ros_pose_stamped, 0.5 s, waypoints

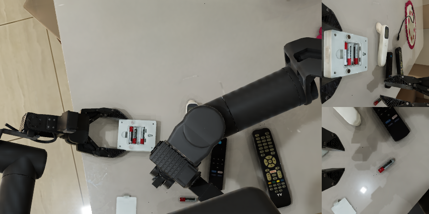R 211 21 67, 3 5 -100, -59 80 2, 34. L 334 97 14, -26 -87 -42, -96 28 0, 82. Camera 157 44 1074, 21 -5 -98, -23 -97 0
right_pose: {position: {x: 0.2112, y: 0.0214, z: 0.0675}, orientation: {x: -0.312, y: 0.950, z: 0.019, w: 0.022}}
right_gripper: {position: 0.0337}
left_pose: {position: {x: 0.3338, y: 0.0974, z: 0.0143}, orientation: {x: 0.506, y: -0.676, z: 0.320, w: 0.430}}
left_gripper: {position: 0.0815}

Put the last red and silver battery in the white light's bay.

right_pose: {position: {x: 0.1304, y: -0.0231, z: 0.0459}, orientation: {x: -0.602, y: 0.797, z: 0.026, w: 0.038}}
right_gripper: {position: 0.0340}
left_pose: {position: {x: 0.3344, y: 0.0983, z: 0.0144}, orientation: {x: 0.505, y: -0.677, z: 0.323, w: 0.428}}
left_gripper: {position: 0.0410}
